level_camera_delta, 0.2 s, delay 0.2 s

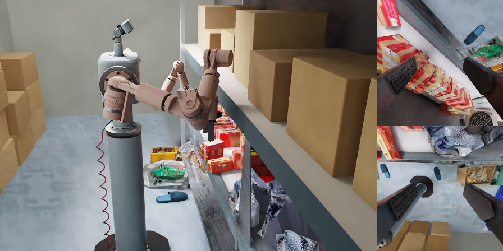R 83 554 1416, 3 100 2, 17 2 -99, 82. L 37 733 2201, 28 96 1, -73 21 65, 82. Camera 893, 0 34 94, 100 0 0

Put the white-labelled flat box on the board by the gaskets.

R501547607502490490499 L502498499500500500500
